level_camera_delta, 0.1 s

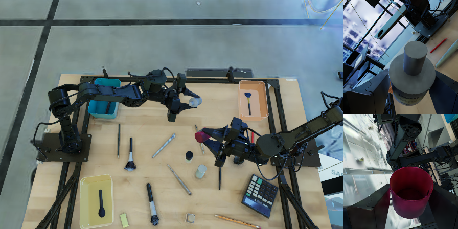R 103 719 251, -93 0 36, -14 92 -36, 37. L 87 833 436, 97 24 -8, -24 73 -65, 37. Camera 1046, 0 91 41, 100 0 0

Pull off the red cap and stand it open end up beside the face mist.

R500500500500500500463 L437572574462474522463
